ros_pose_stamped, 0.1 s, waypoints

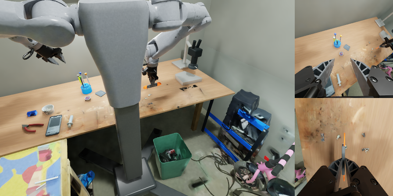R 280 -256 90, 1 0 -100, 100 7 1, 5. L 334 278 315, 35 -38 -85, -40 -89 23, 45. Camera -628 101 707, 75 -27 -60, -34 -94 -1
right_pose: {position: {x: 0.2799, y: -0.2561, z: 0.0897}, orientation: {x: 0.682, y: 0.731, z: 0.002, w: 0.003}}
right_gripper: {position: 0.0050}
left_pose: {position: {x: 0.3340, y: 0.2775, z: 0.3154}, orientation: {x: 0.947, y: -0.172, z: 0.216, w: 0.161}}
left_gripper: {position: 0.0448}

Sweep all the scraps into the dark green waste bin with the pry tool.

right_pose: {position: {x: 0.3252, y: -0.2362, z: 0.0797}, orientation: {x: 0.688, y: 0.726, z: 0.002, w: 0.004}}
right_gripper: {position: 0.0000}
left_pose: {position: {x: 0.3340, y: 0.2773, z: 0.3154}, orientation: {x: 0.947, y: -0.173, z: 0.218, w: 0.160}}
left_gripper: {position: 0.0457}
